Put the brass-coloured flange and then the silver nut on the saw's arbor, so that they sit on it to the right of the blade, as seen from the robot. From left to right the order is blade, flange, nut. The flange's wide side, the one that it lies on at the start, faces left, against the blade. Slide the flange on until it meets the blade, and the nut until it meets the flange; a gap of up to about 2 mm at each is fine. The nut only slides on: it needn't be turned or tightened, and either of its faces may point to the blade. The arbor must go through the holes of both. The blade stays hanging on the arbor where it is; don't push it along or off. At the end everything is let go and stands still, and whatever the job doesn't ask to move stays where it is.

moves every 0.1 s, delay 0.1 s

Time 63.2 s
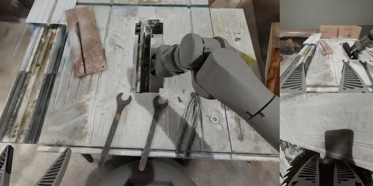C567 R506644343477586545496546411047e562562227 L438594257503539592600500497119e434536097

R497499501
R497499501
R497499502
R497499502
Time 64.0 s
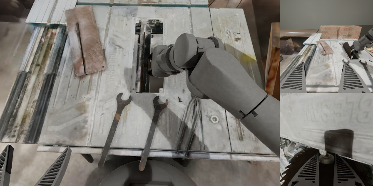C567 R503644343477586545496546411047e560562228 L438594257503539592600500497119e434536097

R497499501
R497499501
R496500501
R497500501
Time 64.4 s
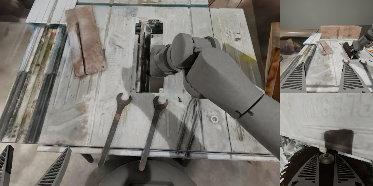C567 R501644343477586545496546411047e558562228 L438594257503539592600500497119e434536097

R497499501
R496499501
R497499501
R498499501
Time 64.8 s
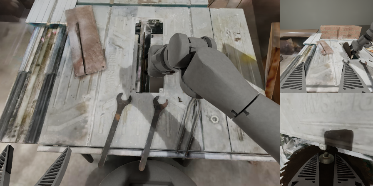C567 R499644343477586545496546411047e557561228 L438594257503539592600500497119e434536097

R498500501
R497500501
R496499501
R500500500
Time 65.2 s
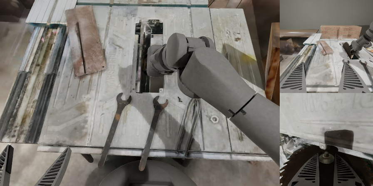C567 R499644343477586545495546411047e556561229 L438594257503539592600500497119e434536097

hold
hold
hold
R498501499
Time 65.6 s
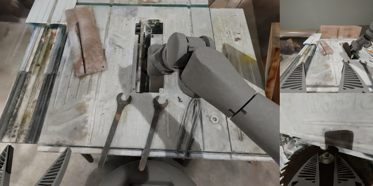C567 R499644343477586546496546411047e556561229 L438594257503539592600500497119e434536097

hold
hold
R499500500500500500514
R499500500500500500513
R499500500500500500511
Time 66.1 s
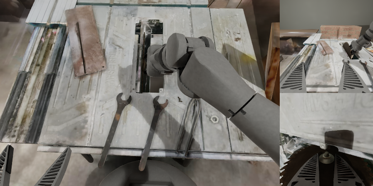C567 R499644343477586546496546411053e556561229 L438594257503539592600500497119e434536097

hold
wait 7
R503500500
R506500500
R507494497
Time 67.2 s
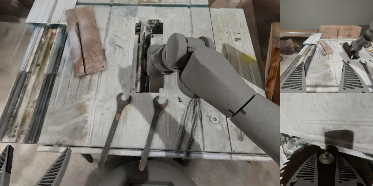C567 R499644343477586546496546411059e557561228 L438594257503539592600500497119e434536097

R506489494
R509480490
R513474488
R517464484
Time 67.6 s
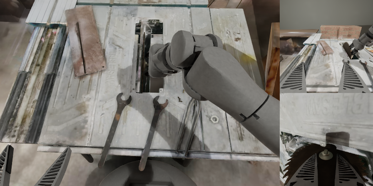C567 R500638340476586545496546411059e562562228 L438594257503539592600500497119e434536097

R519457481
R517467487507498494484
R515480495513495490484
R511488495514493489492e531492498
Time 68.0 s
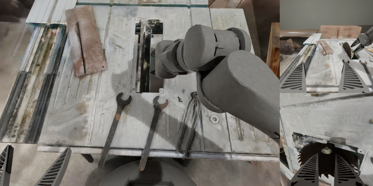C567 R505625333480585549501551414046e574562226 L438594257503539592600500497119e434536097

R512488495515493489500e531488500
R515481501516493489500
R514481501516493489500
R514485497514493489500
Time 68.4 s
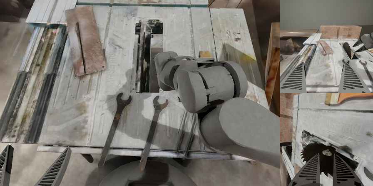C567 R508622329486577563521564426042e584560224 L438594257503539592600500497119e434536097

R513486495514493489500e521488499
R514485495515493489500e521487500
R515481498516493489500
R515483496515493489500
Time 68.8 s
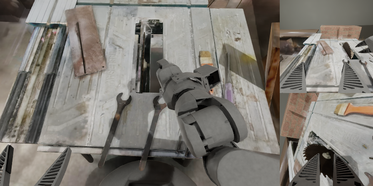C567 R512620325491566574540571442042e592557222 L438594257503539592600500497119e434536097

R515486494514493489500
R516487493514493489500
R516487492514493488500
R517488490513493488500
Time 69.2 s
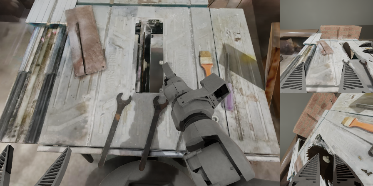C567 R518617320492553585559571461042e599554220 L438594257503539592600500497119e434536097

R517488490513493489500
R519490490513493488500
R520491489513493488500e518505476
R521492488513493488500e521507469
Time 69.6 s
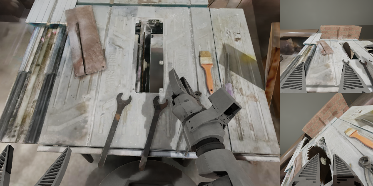C567 R523613315489538592574564482042e604552216 L438594257503539592600500497119e434536097

R525504480510493486500
R526505479510493485500
R526501481510493486500e522499466
R527502480510492486500e523498461
